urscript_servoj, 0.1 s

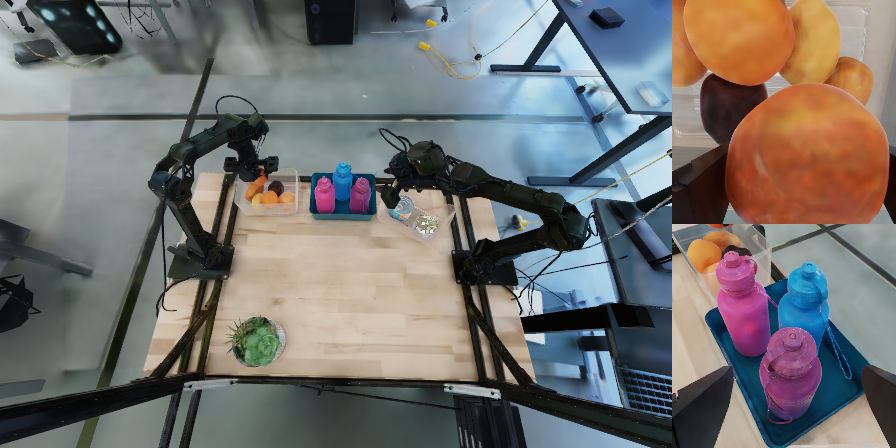R joints -30 77 64 -25 0 0, 208 -114 252, 40 67 -62, 86 -51 0, 67. L joints 65 106 83 -70 0 153, 301 322 123, -4 1 -100, -5 100 1, 65. Camera -256 21 933, 42 1 -91, 2 -100 0
servoj([-0.5271, 1.3477, 1.1205, -0.4429, -0.0017, 0.0001]) # right
rq_move(40) # right
servoj([1.1351, 1.8520, 1.4485, -1.2260, -0.0068, 2.6678]) # left
rq_move(46) # left

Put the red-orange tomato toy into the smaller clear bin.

rq_move(37) # right
servoj([1.1347, 1.8905, 1.3460, -1.0843, -0.0097, 2.6629]) # left
rq_move(177) # left
